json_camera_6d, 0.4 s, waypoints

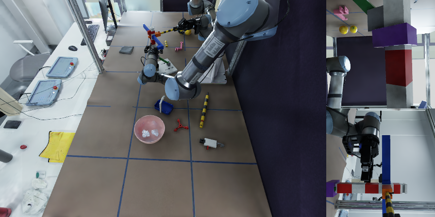R 94 -618 1255, -88 39 -25, -1 -56 -83, 12. L -63 -495 1247, 9 -81 58, -100 -6 7, 57. Camera 1016, -2 -58 -82
{"right": {"position": [0.094, -0.618, 1.255], "rotation": [0.467, 0.727, -0.503, -0.013, -0.563, -0.826], "gripper": 0.012}, "left": {"position": [-0.063, -0.495, 1.247], "rotation": [0.021, 0.580, 0.814, -0.996, -0.058, 0.067], "gripper": 0.057}}

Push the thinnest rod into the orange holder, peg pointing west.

{"right": {"position": [0.088, -0.617, 1.253], "rotation": [0.467, 0.719, -0.515, -0.014, -0.576, -0.817], "gripper": 0.001}, "left": {"position": [-0.063, -0.494, 1.247], "rotation": [0.013, 0.578, 0.816, -0.996, -0.063, 0.060], "gripper": 0.057}}
